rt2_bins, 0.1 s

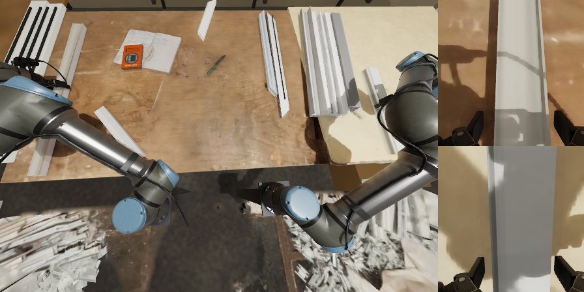R 461 -1014 22, 0 0 -100, -8 -100 0, 87. L 700 874 -1, 41 0 -91, 1 -100 1, 88. Camera 70 6 737, 28 -5 -96, -7 -100 3

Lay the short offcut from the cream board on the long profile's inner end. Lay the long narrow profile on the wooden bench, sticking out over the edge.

0 128 128 128 128 128 128 116 128 128 129 128 128 128 118
